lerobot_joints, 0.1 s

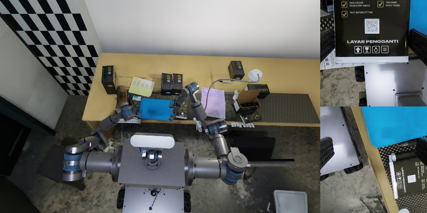R joints 155 -88 -120 -73 43 121 -32, 450 -111 106, 4 15 -99, 96 -29 -1, 92. L joints -114 -87 145 -115 -10 116 -56, 450 206 54, 27 -1 -96, -6 -100 0, 84. Camera -129 -25 1307, 48 1 -88, 5 -100 2
{"right_j1.pos": 155.5, "right_j2.pos": -88.3, "right_j3.pos": -119.9, "right_j4.pos": -72.7, "right_j5.pos": 43.3, "right_j6.pos": 121.4, "right_j7.pos": -32.0, "right_grip.pos": 99, "left_j1.pos": -113.8, "left_j2.pos": -87.0, "left_j3.pos": 145.3, "left_j4.pos": -115.0, "left_j5.pos": -10.0, "left_j6.pos": 116.3, "left_j7.pos": -55.9, "left_grip.pos": 90}

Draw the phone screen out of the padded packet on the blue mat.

{"right_j1.pos": 155.5, "right_j2.pos": -88.3, "right_j3.pos": -119.9, "right_j4.pos": -72.7, "right_j5.pos": 43.3, "right_j6.pos": 121.4, "right_j7.pos": -32.0, "right_grip.pos": 99, "left_j1.pos": -114.6, "left_j2.pos": -87.4, "left_j3.pos": 145.0, "left_j4.pos": -116.3, "left_j5.pos": -10.4, "left_j6.pos": 117.8, "left_j7.pos": -56.2, "left_grip.pos": 84}
